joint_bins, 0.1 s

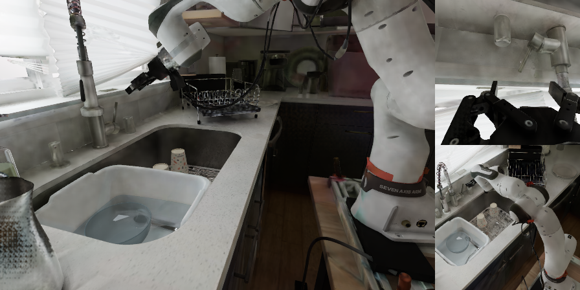R joints 6 30 -18 -89 78 158 -82, 836 -133 181, 80 14 -58, -17 99 0, 84. Camera 296 625 305, 25 -90 -37, -96 -26 0

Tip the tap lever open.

done
